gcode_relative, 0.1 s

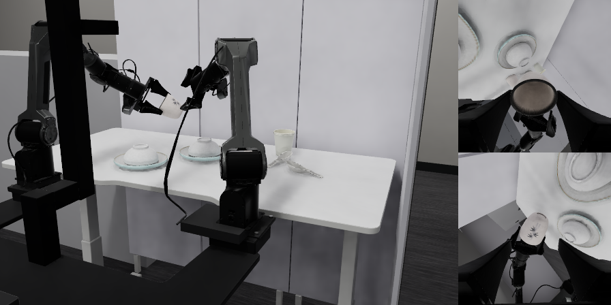R 412 77 221, 26 81 -53, -58 -30 -76, 84. L 422 173 188, 44 -77 -47, 80 10 59, 75. Camera -818 -645 426, 88 40 -27, 42 -91 1

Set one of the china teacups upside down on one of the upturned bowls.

T1 G91 G1 X0.8 Y1.3 Z-2.8 A0.8 B2.8 C-1.8 S84.4
T2 G91 G1 X0.0 Y0.0 Z0.0 A0.0 B0.0 C0.0 S57.5
